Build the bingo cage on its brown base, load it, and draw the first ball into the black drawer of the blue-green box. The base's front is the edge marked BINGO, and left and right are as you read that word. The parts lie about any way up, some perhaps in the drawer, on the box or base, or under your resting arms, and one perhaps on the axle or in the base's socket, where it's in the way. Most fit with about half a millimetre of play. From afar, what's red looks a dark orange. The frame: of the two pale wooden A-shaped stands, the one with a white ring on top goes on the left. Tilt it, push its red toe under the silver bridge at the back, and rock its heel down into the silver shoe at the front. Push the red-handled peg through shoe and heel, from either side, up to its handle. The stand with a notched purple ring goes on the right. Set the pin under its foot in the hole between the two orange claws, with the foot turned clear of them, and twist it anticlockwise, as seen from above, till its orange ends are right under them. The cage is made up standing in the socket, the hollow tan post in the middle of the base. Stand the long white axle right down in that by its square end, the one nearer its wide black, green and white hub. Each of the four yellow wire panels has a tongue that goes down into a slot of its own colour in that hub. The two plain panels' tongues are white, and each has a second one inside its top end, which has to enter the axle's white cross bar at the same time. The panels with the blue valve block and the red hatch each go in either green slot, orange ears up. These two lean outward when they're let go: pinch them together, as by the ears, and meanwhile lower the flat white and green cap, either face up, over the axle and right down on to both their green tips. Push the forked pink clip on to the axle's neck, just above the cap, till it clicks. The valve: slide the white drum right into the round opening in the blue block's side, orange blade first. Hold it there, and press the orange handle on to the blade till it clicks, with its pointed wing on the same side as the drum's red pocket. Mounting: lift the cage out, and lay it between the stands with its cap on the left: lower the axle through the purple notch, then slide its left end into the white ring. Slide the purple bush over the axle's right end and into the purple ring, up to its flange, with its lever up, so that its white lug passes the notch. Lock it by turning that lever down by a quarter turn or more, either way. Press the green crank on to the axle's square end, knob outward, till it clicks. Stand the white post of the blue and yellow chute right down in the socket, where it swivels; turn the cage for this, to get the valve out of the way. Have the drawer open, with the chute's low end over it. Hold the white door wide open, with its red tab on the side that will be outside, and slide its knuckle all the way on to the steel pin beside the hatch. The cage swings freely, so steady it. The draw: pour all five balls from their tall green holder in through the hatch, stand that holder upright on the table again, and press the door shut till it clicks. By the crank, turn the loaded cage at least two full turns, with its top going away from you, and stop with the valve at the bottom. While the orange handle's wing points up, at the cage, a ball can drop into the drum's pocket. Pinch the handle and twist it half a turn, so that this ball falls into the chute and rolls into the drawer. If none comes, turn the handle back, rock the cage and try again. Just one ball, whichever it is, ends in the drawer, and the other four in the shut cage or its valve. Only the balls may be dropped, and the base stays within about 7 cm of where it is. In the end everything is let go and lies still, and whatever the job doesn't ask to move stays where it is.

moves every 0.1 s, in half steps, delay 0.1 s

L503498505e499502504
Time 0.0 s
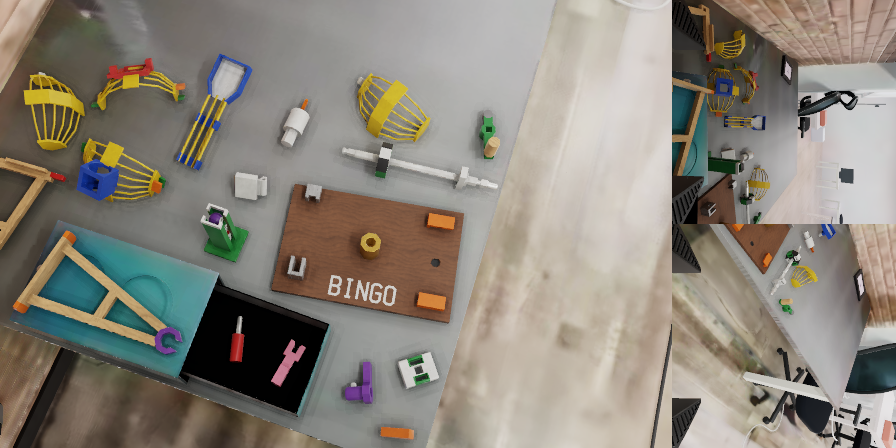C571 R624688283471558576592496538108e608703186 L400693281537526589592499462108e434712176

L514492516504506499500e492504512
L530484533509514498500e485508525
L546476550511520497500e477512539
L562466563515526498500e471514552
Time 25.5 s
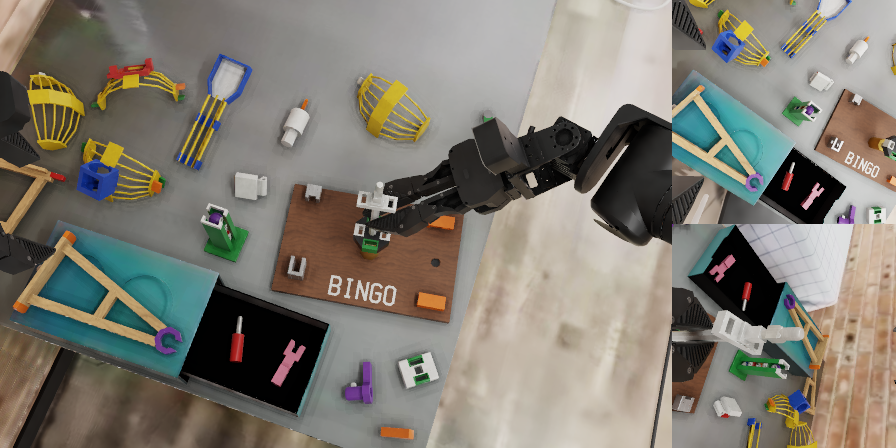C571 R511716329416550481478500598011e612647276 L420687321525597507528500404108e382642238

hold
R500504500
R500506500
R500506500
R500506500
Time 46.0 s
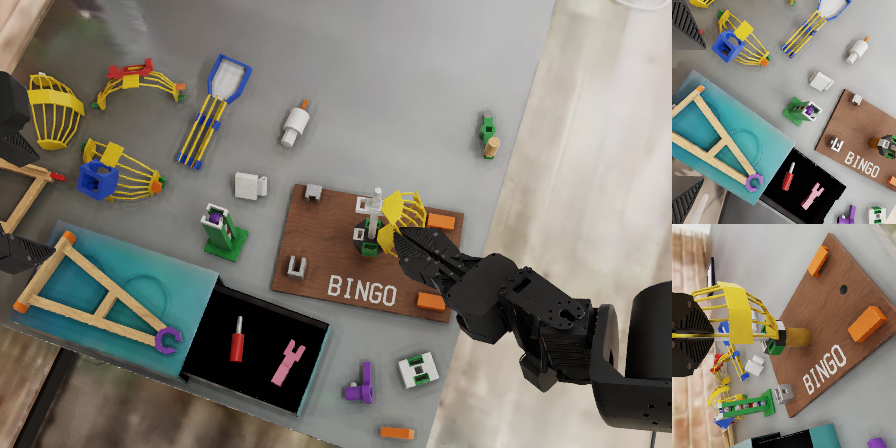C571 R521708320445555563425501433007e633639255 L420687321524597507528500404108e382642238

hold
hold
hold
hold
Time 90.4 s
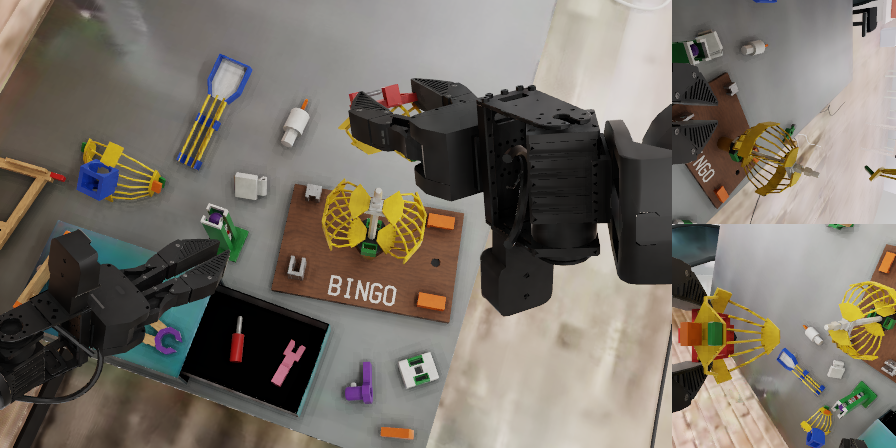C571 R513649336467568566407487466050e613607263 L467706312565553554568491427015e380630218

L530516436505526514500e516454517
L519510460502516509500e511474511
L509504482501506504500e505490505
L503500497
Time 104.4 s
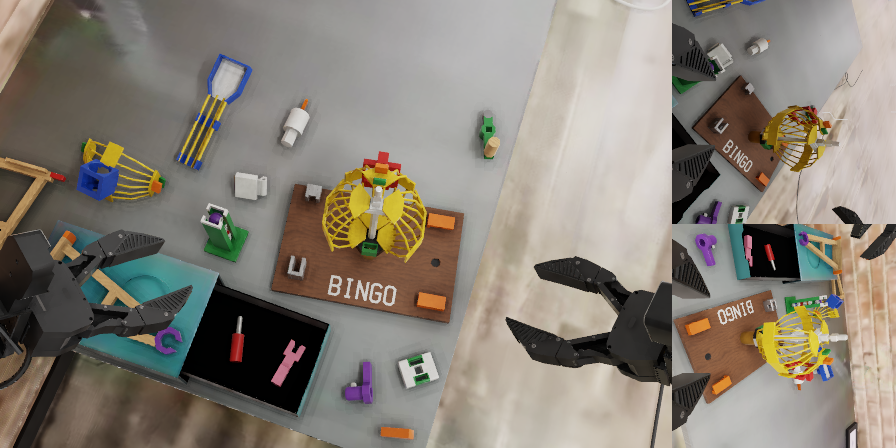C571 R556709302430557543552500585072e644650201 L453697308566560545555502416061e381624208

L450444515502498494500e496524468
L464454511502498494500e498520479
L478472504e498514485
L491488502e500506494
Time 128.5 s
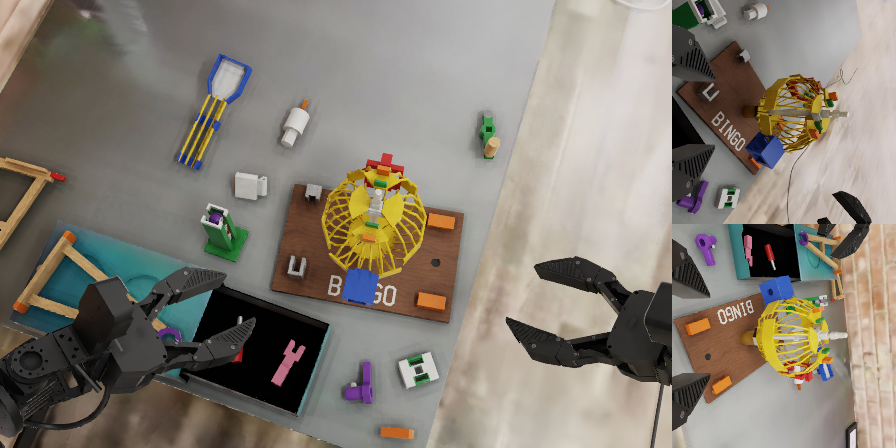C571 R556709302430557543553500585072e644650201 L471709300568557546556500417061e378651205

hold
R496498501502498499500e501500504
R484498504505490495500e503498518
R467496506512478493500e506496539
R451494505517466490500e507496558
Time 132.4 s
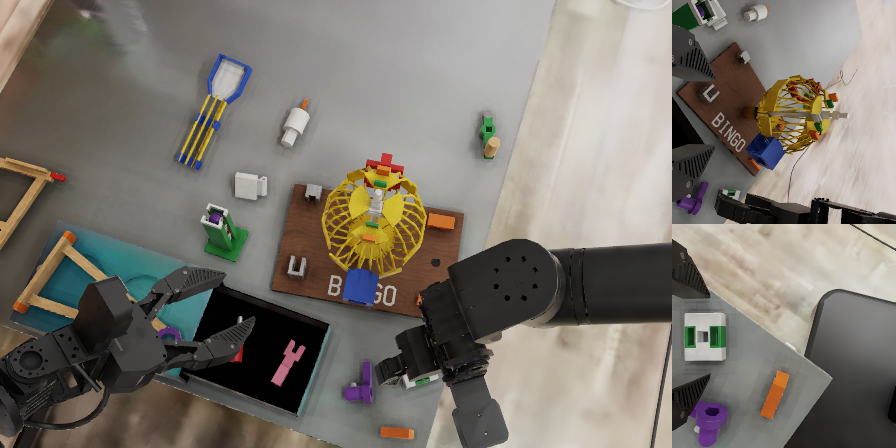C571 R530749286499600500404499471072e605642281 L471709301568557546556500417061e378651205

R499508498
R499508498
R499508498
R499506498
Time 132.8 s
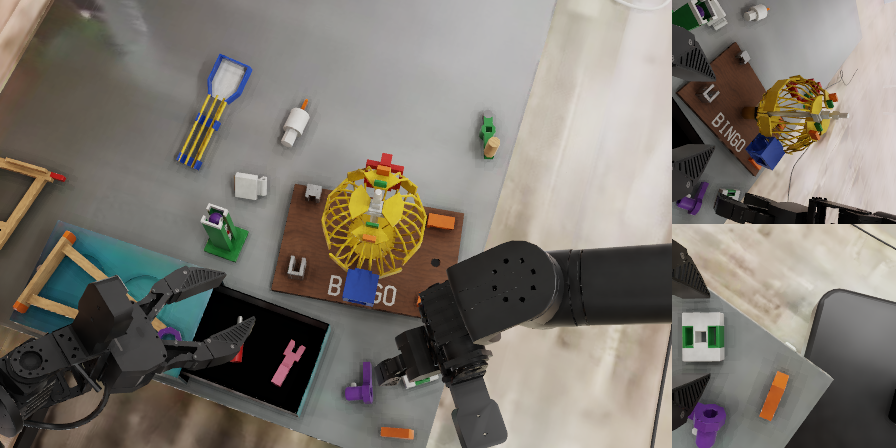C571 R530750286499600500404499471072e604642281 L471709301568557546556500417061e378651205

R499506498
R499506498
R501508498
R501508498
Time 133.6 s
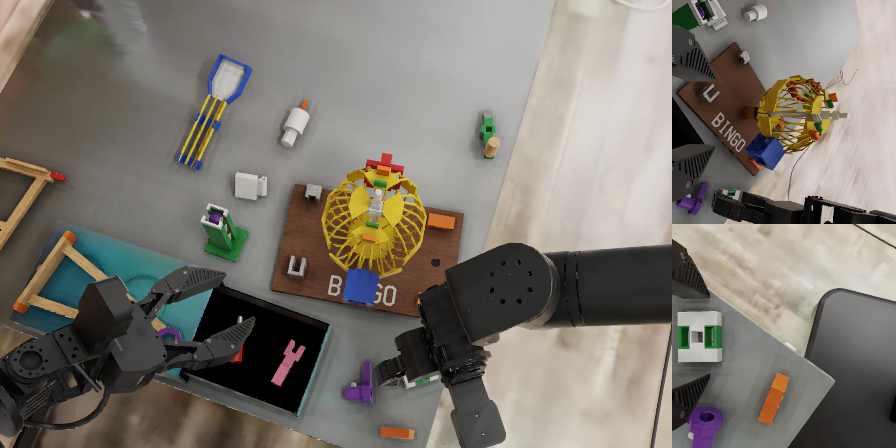C571 R530752286499600500404499471072e604643281 L471709301568557546556500417061e378651205

R499506498
R499504498
hold
hold
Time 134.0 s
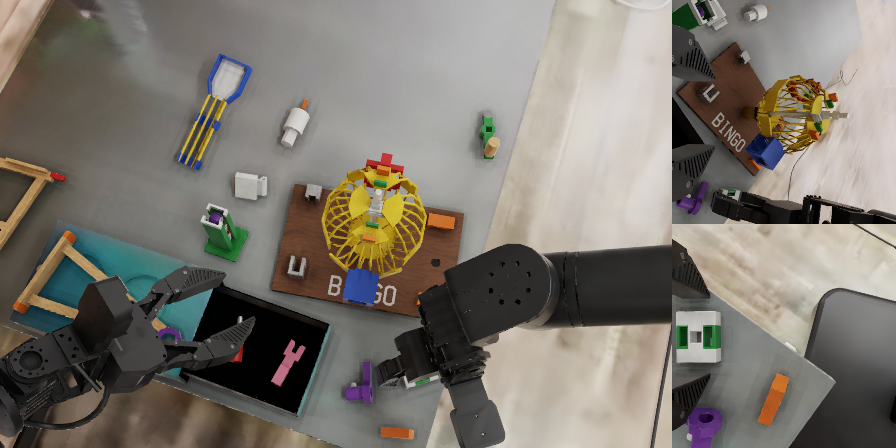C571 R530753286499600500404499471072e604644281 L471709301568557546556500417061e378651205

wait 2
R501500498500498500460
R500500500500498500460
R501500498500500500460
R499500498500500500460
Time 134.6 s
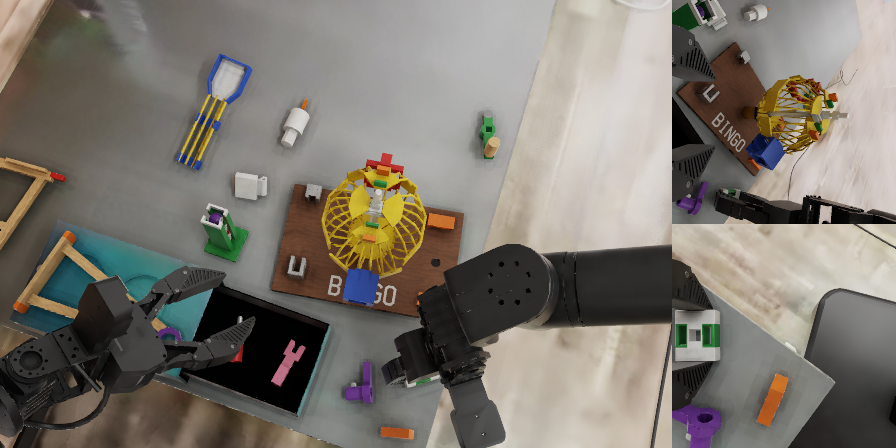C571 R530753286499600500405499470048e604644281 L471709301568557546556500417061e378651205

R501500498500500500460
R501500498500500500460
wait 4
L501500502500502500500e499500504
L506498510499506498500e499500518
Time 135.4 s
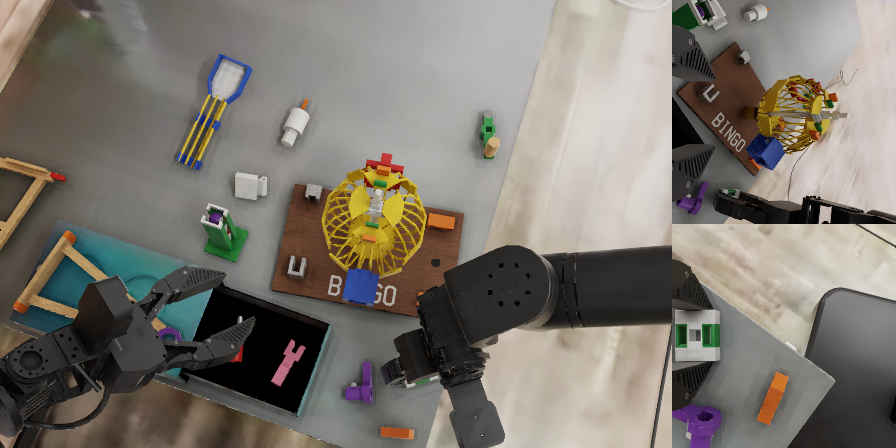C571 R529753286499600500405499470048e604644281 L471709301568557546556500417061e378651205

L511496522498510493500e498502537
L516492533499512489500e498504551
L520490541497516487500e500508566
L529488547498522485500e505512580
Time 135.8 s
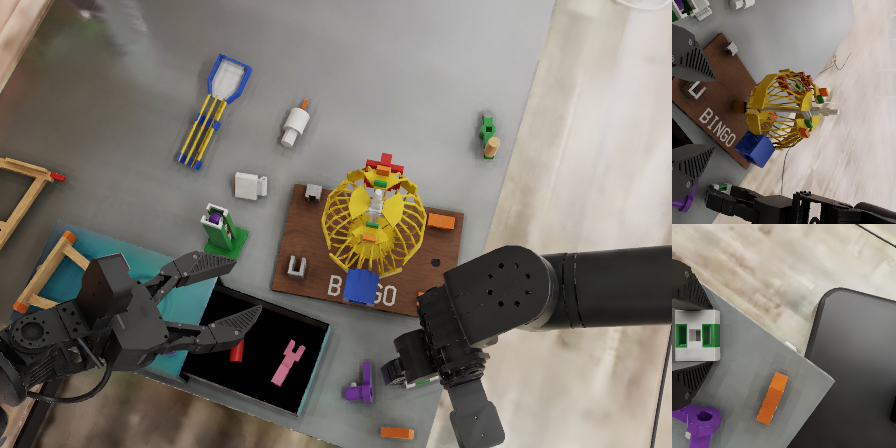C571 R529753286499600500405499470048e604644281 L475707305575554539549495413061e378652214

L535484555501524482500e512516592
L542480559501524480500e521520599
L548476559499526479500e530526602
L553472558502528478500e540532604
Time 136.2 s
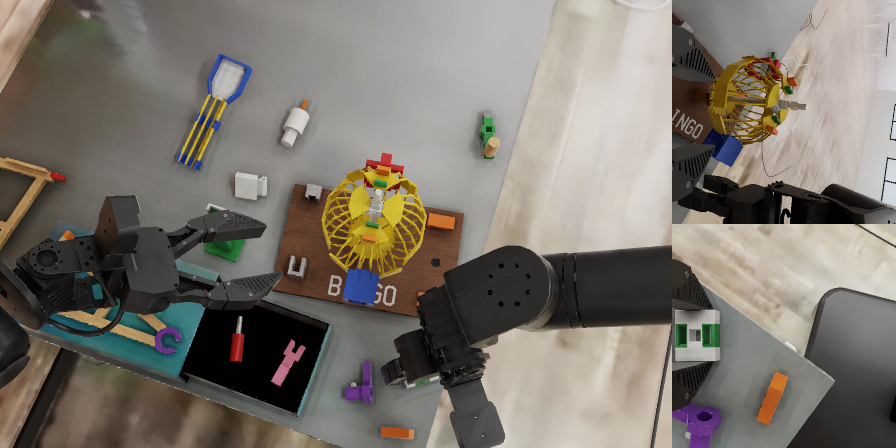C571 R529753286499600500405499470048e604644281 L484703315588542523530489405061e381655232

L557470555505530474500e549536601
L560472547505530474500e558538597
L559474541507526475500e565540588
L559476535509526475500e570542577
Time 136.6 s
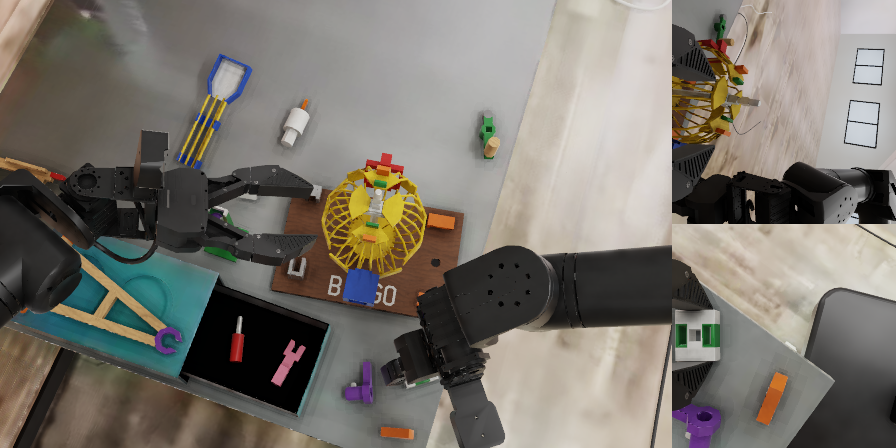C571 R529753286499600500405499470048e604644281 L497696324597524503506489401061e392662253

L555482525506524477500e574542570
L550484520506522479500e572540557
L544490512507520481500e568536546
L537492510507514483500e561530535
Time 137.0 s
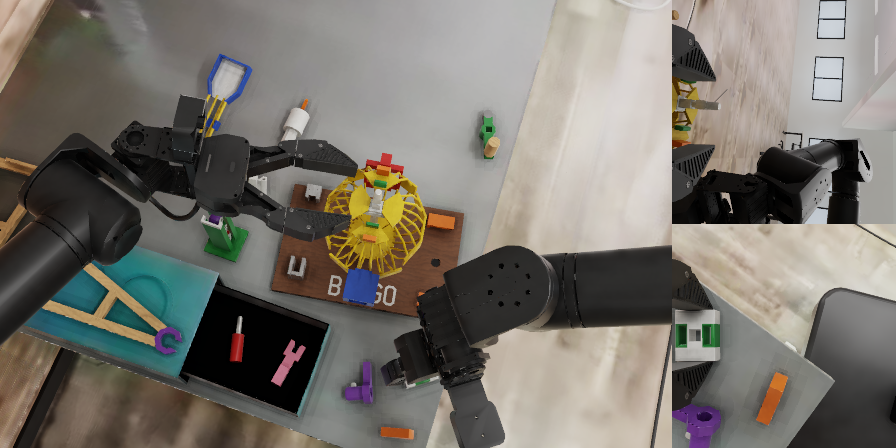C571 R529753286499600500405499470048e604644281 L507692327599510487487494401061e404670266

L529498506506512487500e549524526
L520498503505508491500e538518519
L512498503504504495500e522510510
Le507504504
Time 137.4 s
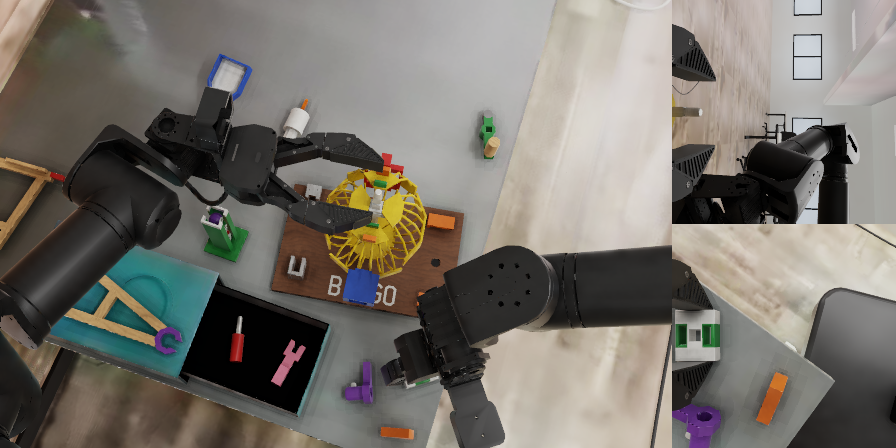C571 R529753286499600500405499470048e604644281 L514691328597500477477500403061e415675272

hold
hold
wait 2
L505506497
L509512496
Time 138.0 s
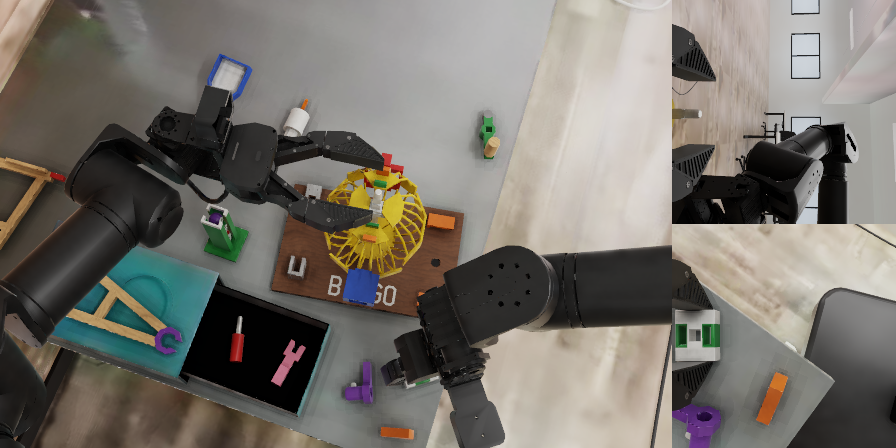C571 R529753286499600500405499470048e604644281 L514690328597500477477501403061e416675272

L511516497
L511514499
L509514498
L509514498
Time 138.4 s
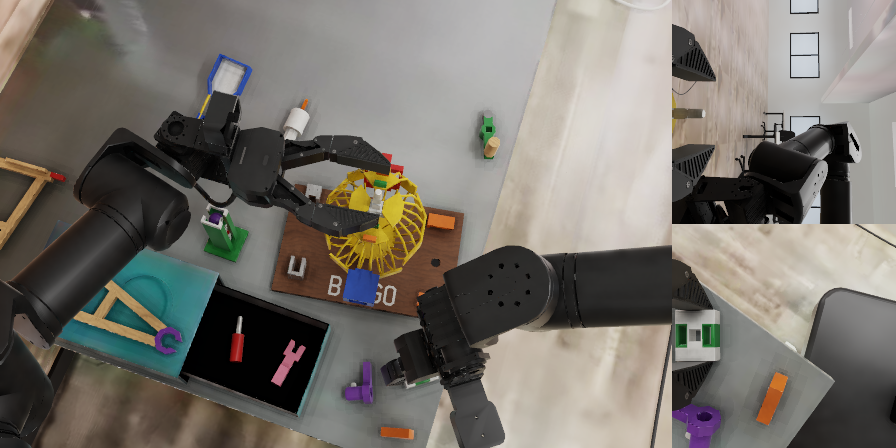C571 R529753286499600500405499470048e604644281 L516692328597499477477501403061e418677272

L507514498
L507512498
L506510500
L506510500
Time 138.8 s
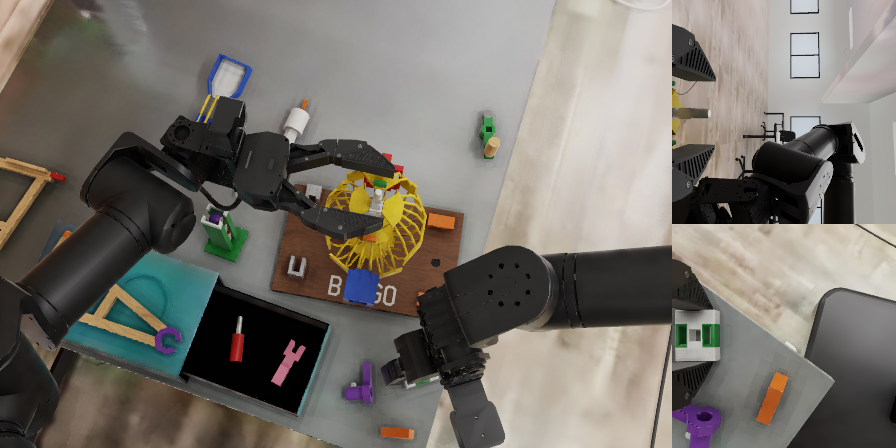C571 R529753286499600500405499470048e604644281 L517694328597499477477501403061e419678272

L504510499
L504508499
L504508499
L504510499
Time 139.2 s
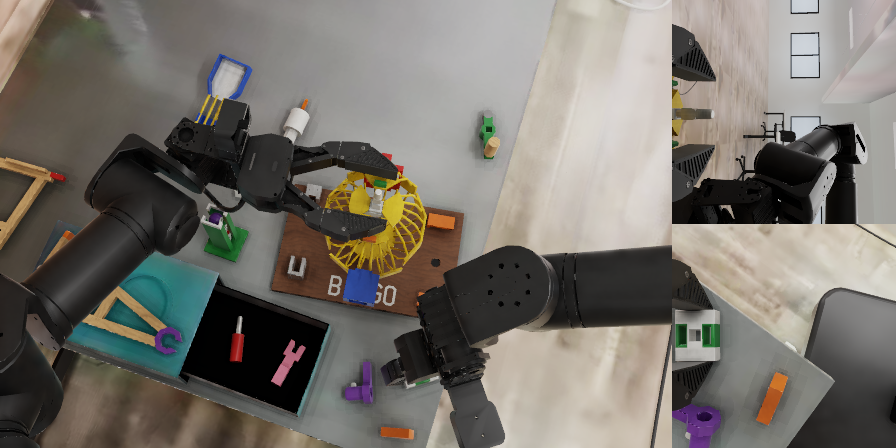C571 R529753286499600500405499470048e604644281 L519695327597499477477501403061e420678273

L504510499
L505510497
L505512497
L505514497
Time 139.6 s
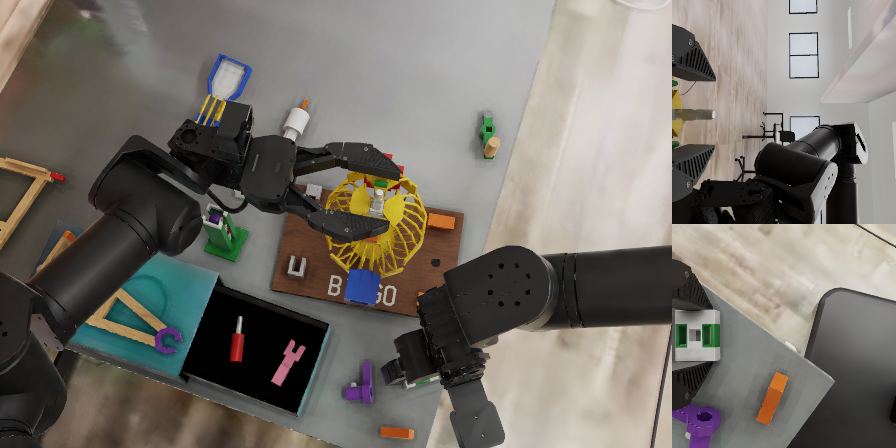C571 R529753286499600500405499470048e604644281 L519696327597499477477502403061e420679273

L505516497
L504518499
L502518499
L501518498
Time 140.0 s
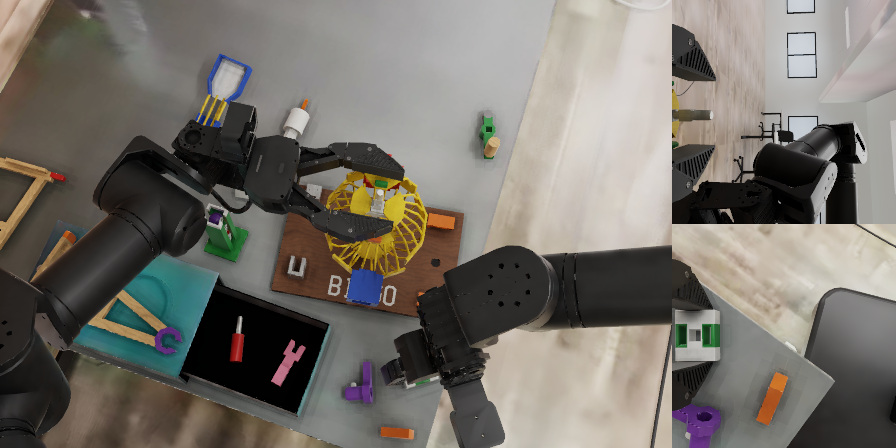C571 R529753286499600500405499470048e604644281 L521696327597498477477503403061e421679273

L499518498
L499518498
L499518498
L499518498
L499518498
L499518498
L499518498
L499518498
L499518498
L499518498
L499518498
L496518499498498506538
L494518498498498506538
L492518498499500504524
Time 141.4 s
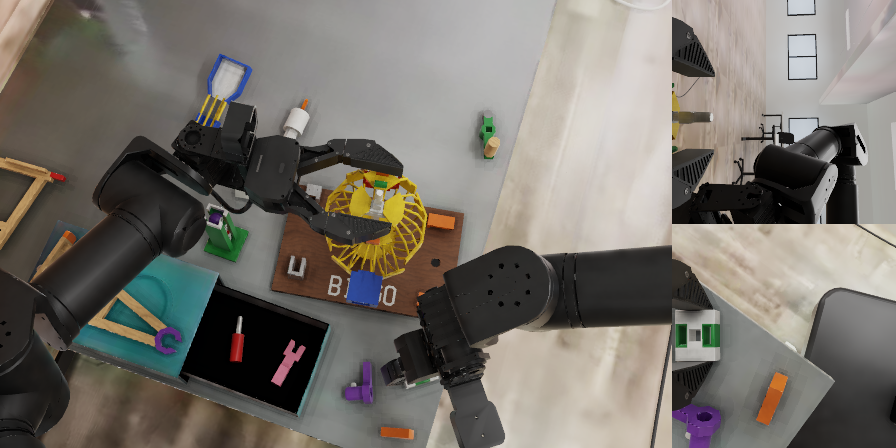C571 R529753286499600500405499470048e604644281 L520696328598499478478502402078e421679273

L493518496499502504507
L493518496
L492518498497500503492
L490518497497500503493
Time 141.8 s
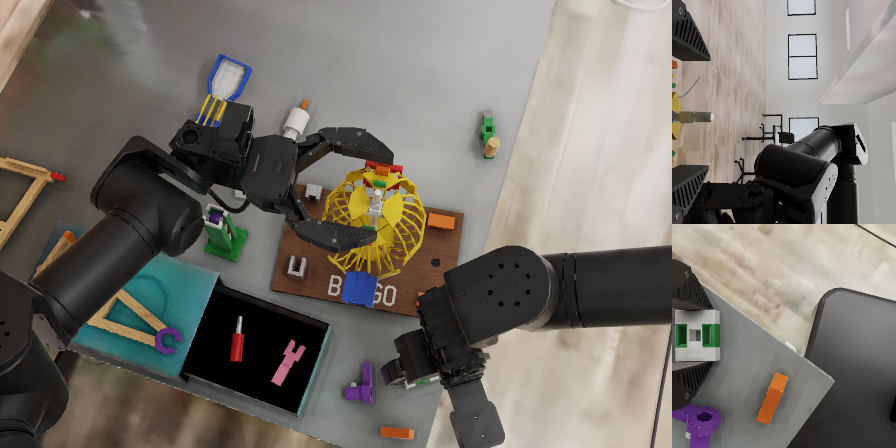C571 R529753286499600500405499470048e604644281 L520696328597499478478503403093e421679273

L490518497499500504495
L492518500499500504490
L490518499499500504492
L490518499499500504487
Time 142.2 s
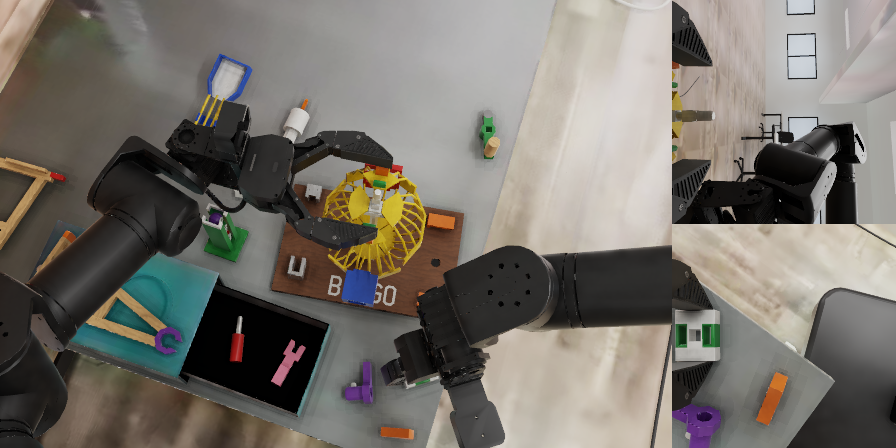C571 R529753286499600500405499470048e604644281 L519696328597498477477503403084e420679273

L490518499496500505491
L491518502496500505488
L492518500499500504492
L494518498499498504490
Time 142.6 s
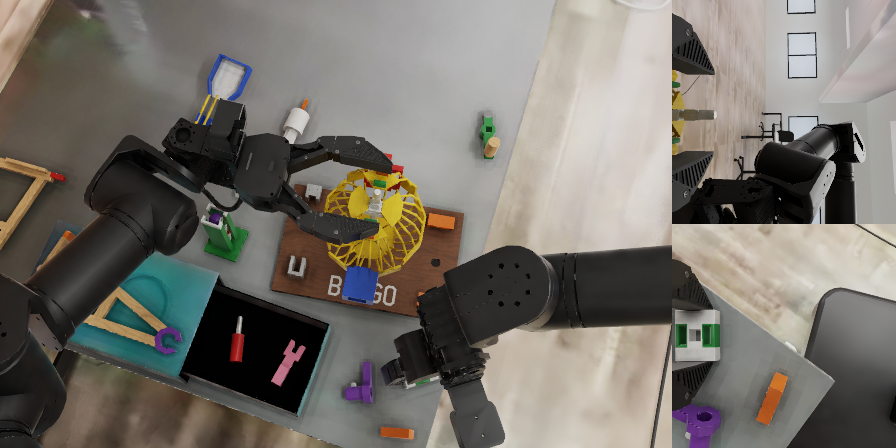C571 R529753286499600500405499470048e604644281 L517695328597498477477503403071e420679273

L497520497499500504494
L497520497
L499520498
L497520497
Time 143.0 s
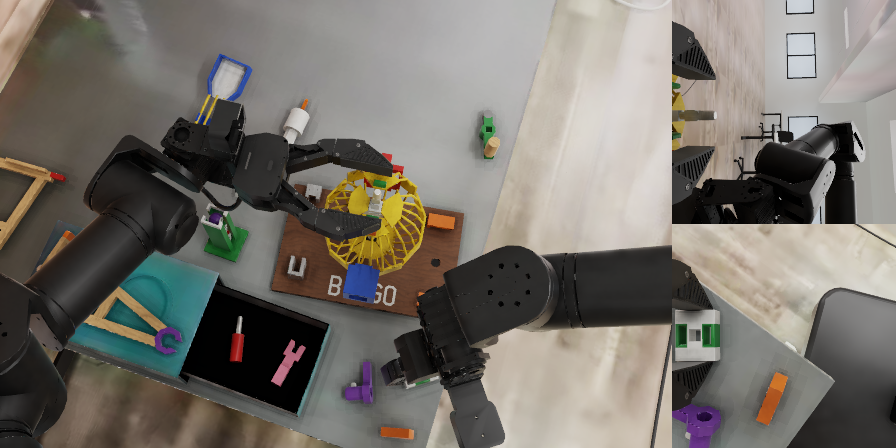C571 R529753286499600500405499470048e604644281 L517695328597498477477503403064e420679273

L497520497
L497520497496500505495
L497520497496500505495
L497520497
L499520498
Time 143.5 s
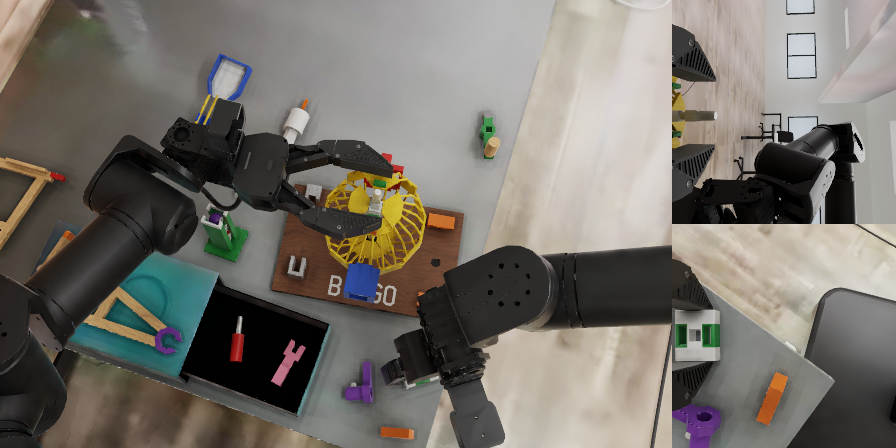C571 R529753286499600500405499470048e604644281 L517695328597498477477503403060e420679273

L499520498
L499520498
L499520498
L497520497
L497520497
L497520497
L497520497
L499520498
L499520498
L497520497
L497520497
L497520497
L497520497
L497520497
L497520497
L497520497
L499510498
L499500498
L499494498
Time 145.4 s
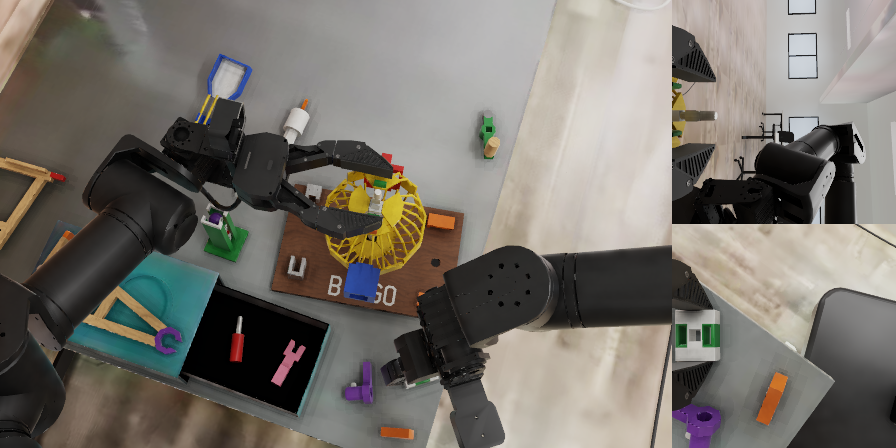C571 R529753286499600500405499470048e604644281 L517695328597499477477502403059e420679273

L499488498
L500488500500500500511
L500492500500500500511
L502498499500498500540
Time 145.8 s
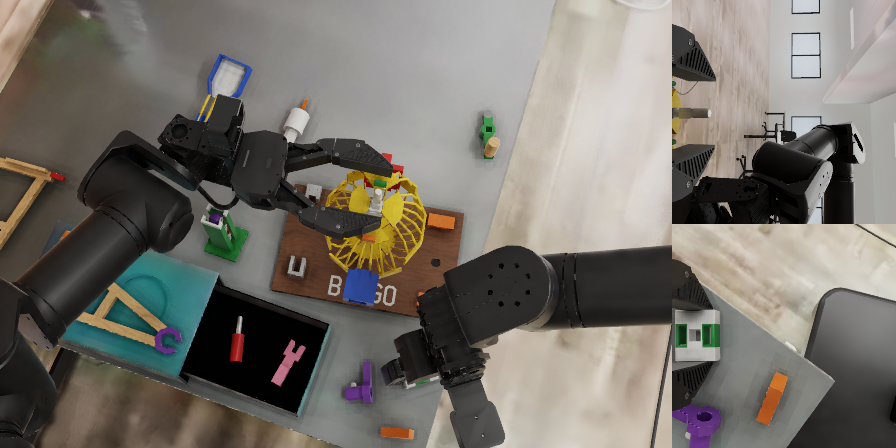C571 R529753286499600500405499470048e604644281 L517694328597500477477501403064e418677272

L504500499500498500540
L507500498500500500531
L509502498499500502515
L507502498499500502505
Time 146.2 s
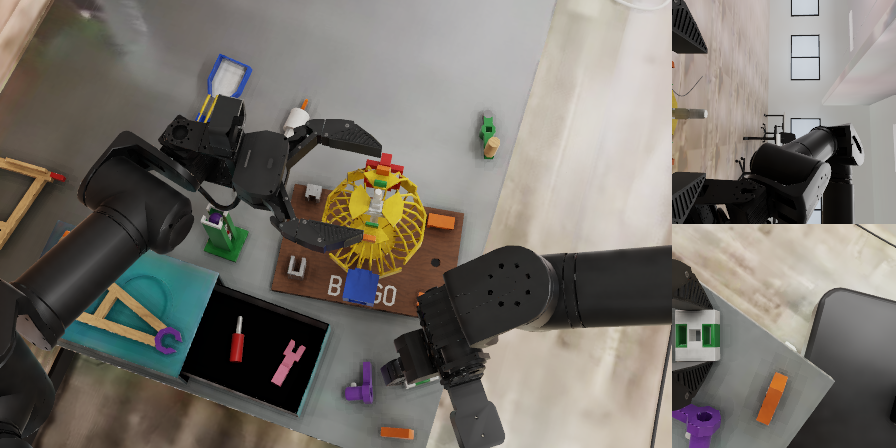C571 R529753286499600500405499470048e604644281 L517693328598500478478501402103e418677272

L507502498
L507502498
L509502496
L509502496
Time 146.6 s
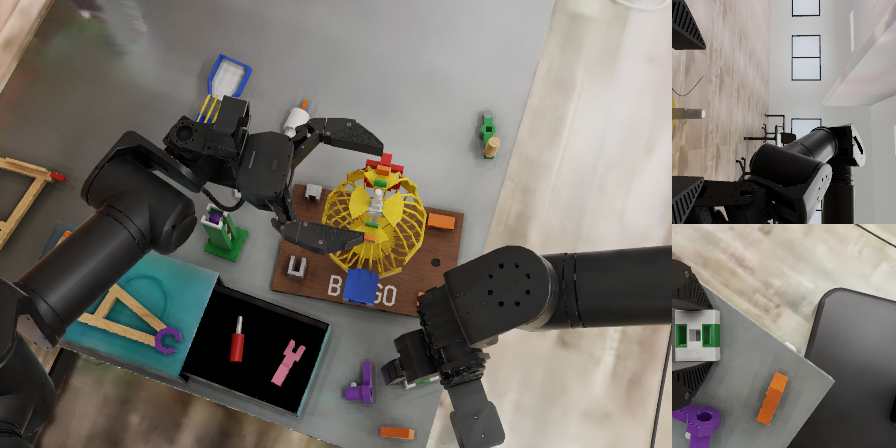C571 R529753286499600500405499470048e604644281 L519693327598500478478501402108e418677272

L507502498
L504502499
hold
hold
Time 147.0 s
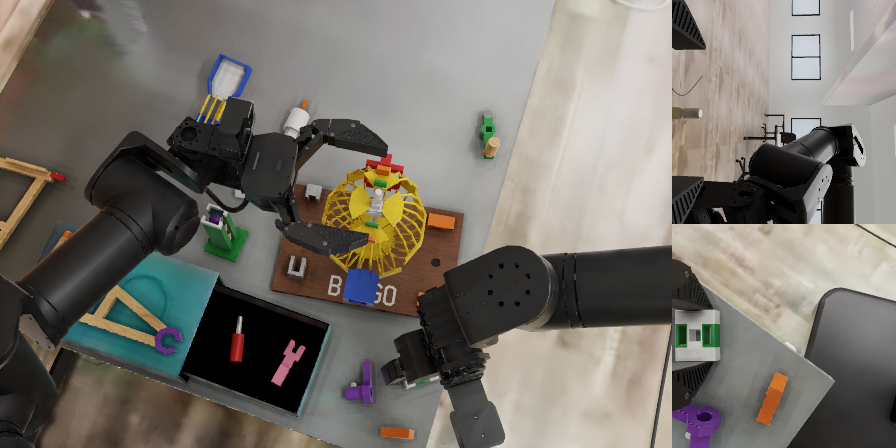C571 R529753286499600500405499470048e604644281 L520693327598500478478501402108e418677273

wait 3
L500506500
L500512500
L500516500
L501512498
L501510498
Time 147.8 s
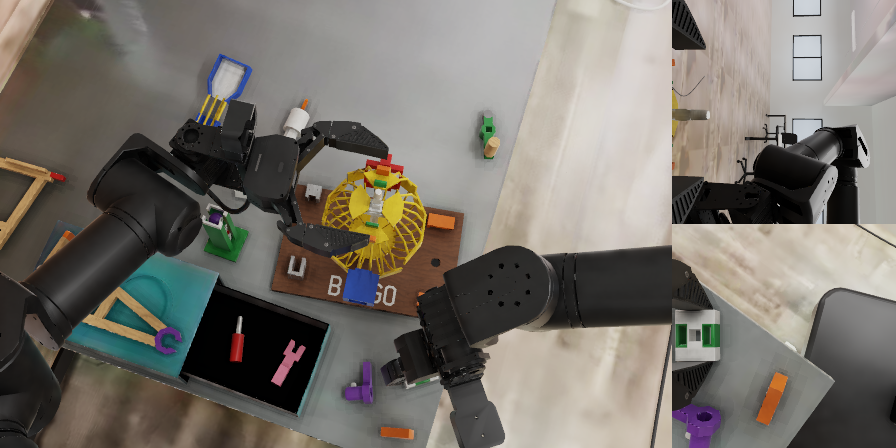C571 R529753286499600500405499470048e604644281 L520695327598500478478501402108e419678273

L501510498501498498500
L501512498
L500512500
L500510500
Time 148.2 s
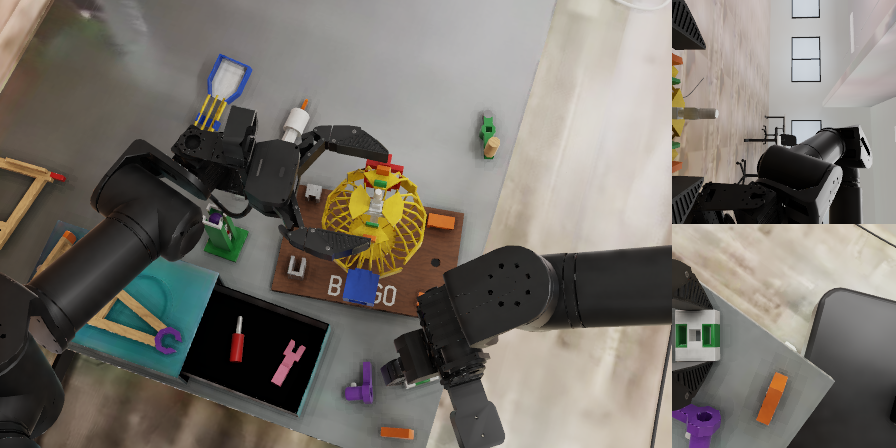C571 R529753286499600500405499470048e604644281 L521697327598500479479501402108e420679272

L499506498
hold
L496500499500500500492
L494500500500500500492
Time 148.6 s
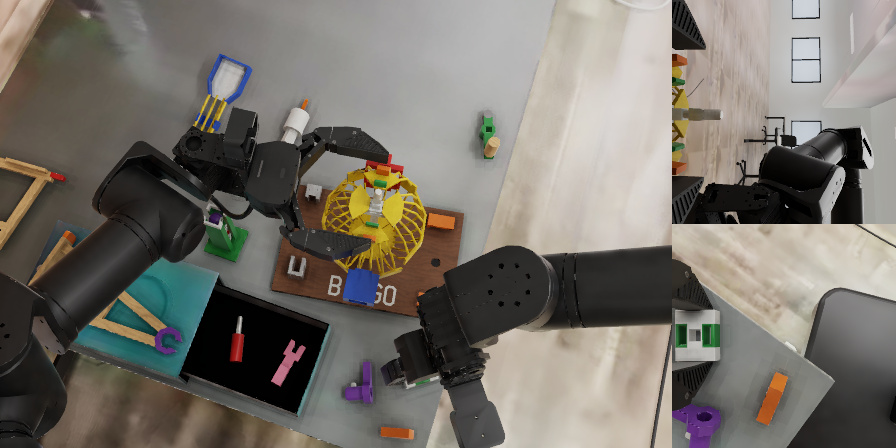C571 R529753286499600500405499470048e604644281 L521698327598500479479501402108e420680272

L491502502500500500487
L491500502500500500490
L493500502500500500494
L492500500500500500491
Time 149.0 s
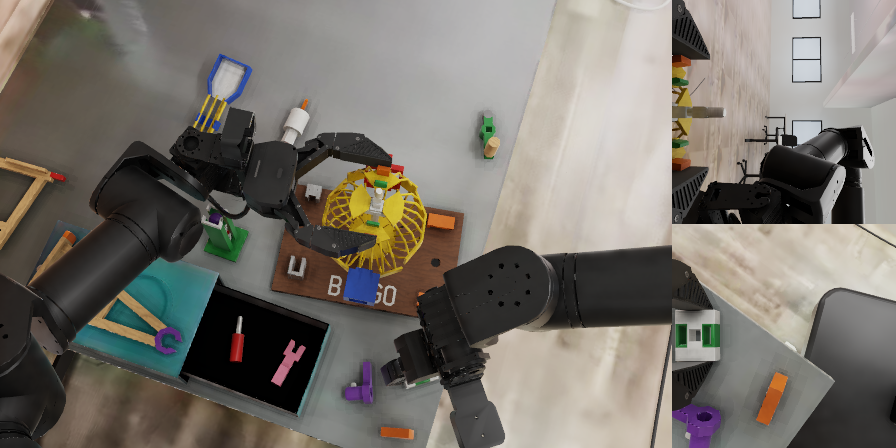C571 R529753286499600500405499470048e604644281 L520699327598500479479501402095e420680272

L491498502500500500493
L493498502500500500495
L493498502500500500490
L491498502500500500492
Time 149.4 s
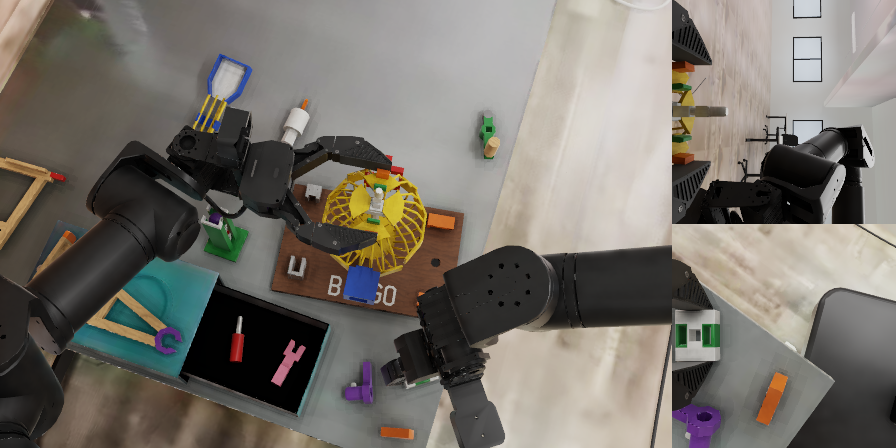C571 R529753286499600500405499470048e604644281 L519699327598500479479501402087e419679272

L491498502500498500487
L493498502500498500490
L493498502501500498488
L496500501501500498492
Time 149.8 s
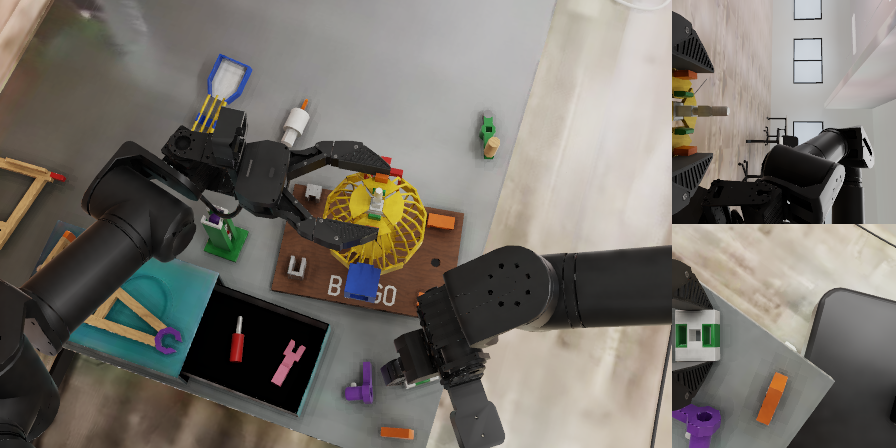C571 R529753286499600500405499470048e604644281 L517699328598501479479501402074e419679272

L498500501500500500491
L498498501500500500494
hold
hold
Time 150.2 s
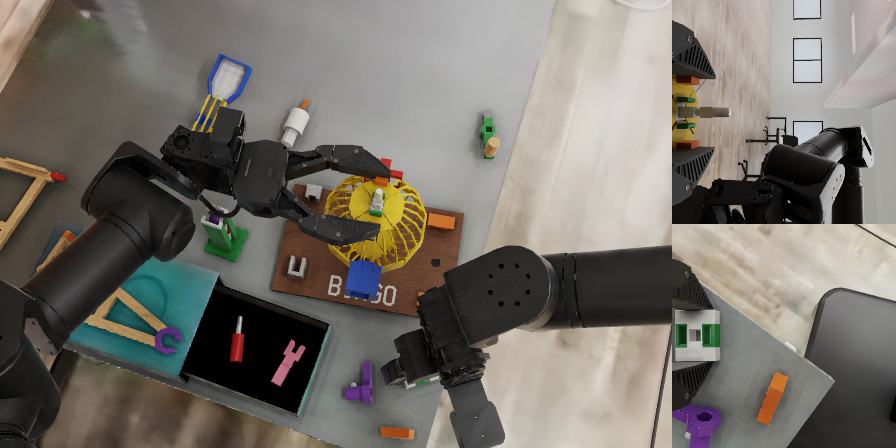C571 R529753286499600500405499470048e604644281 L517699328598500479479501402065e419679272

hold
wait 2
L500498500500500500495
L500500500500500500495
hold
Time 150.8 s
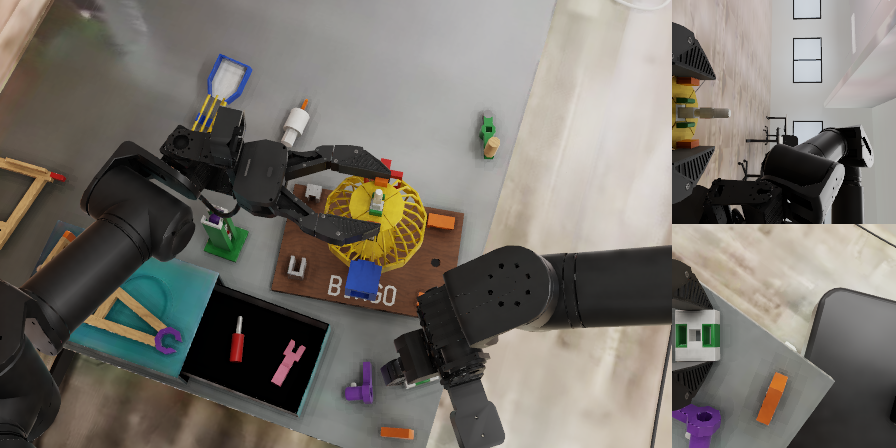C571 R529753286499600500405499470048e604643281 L517699328598500479479501402063e419679272

L500500500500500500506
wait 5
R499464504e505482497
R498386508498502499490e518440486
R495322511e530408473
R493342511507498504490e526420472
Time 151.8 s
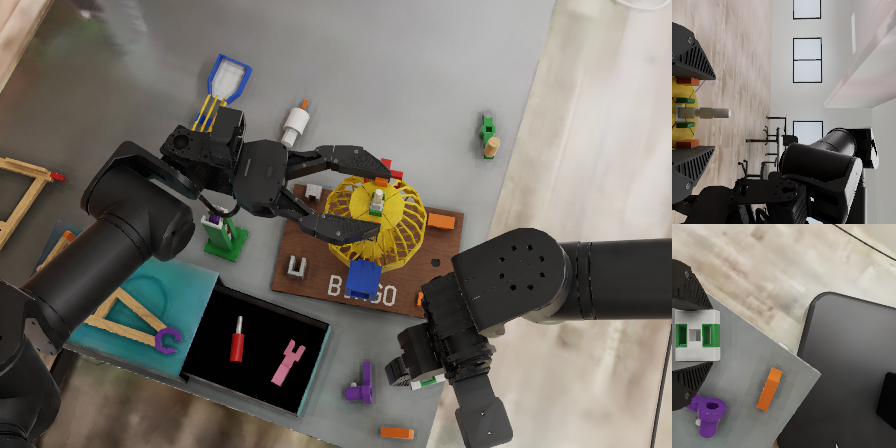C571 R530739285501600497404500472048e606638280 L517699328598500479479501402063e419679272

R496422507508496502490e512462485
R497480503
R498498501
hold
